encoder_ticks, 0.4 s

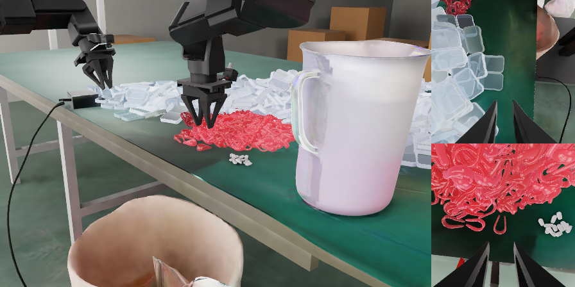R joints -72 9 102 -90 -113 -70 46, 405 -2 65, 1 -1 -100, 18 -98 1, 31. L joints 28 -57 -22 71 14 -88 -12, 366 390 87, 6 -55 -83, -100 -10 0, 19. Camera -161 -726 337, 60 73 -33, 77 -63 1
1229,2152,3212,1022,767,1252,2576,31,2364,1404,1794,2851,2212,1042,1916,19

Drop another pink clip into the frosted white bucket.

1253,2150,3210,1040,769,1268,2560,32,2364,1404,1794,2851,2212,1042,1916,19
